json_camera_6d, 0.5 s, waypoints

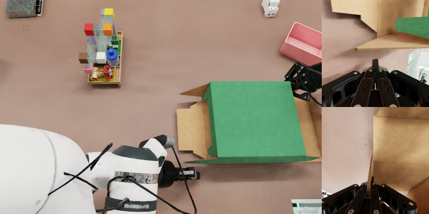R 387 -58 854, -65 27 71, 5 95 -32, 4. L 106 206 776, 78 20 60, 63 -29 -72, 0. Camera 834, 1 -40 -92
{"right": {"position": [0.387, -0.058, 0.854], "rotation": [0.760, 0.170, 0.628, 0.049, 0.947, -0.316], "gripper": 0.004}, "left": {"position": [0.106, 0.206, 0.776], "rotation": [-0.033, -0.934, 0.355, 0.630, -0.295, -0.718], "gripper": 0.000}}

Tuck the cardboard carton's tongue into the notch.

{"right": {"position": [0.387, -0.058, 0.854], "rotation": [0.761, 0.171, 0.626, 0.048, 0.948, -0.316], "gripper": 0.000}, "left": {"position": [0.103, 0.205, 0.776], "rotation": [-0.032, -0.935, 0.353, 0.629, -0.293, -0.720], "gripper": 0.000}}
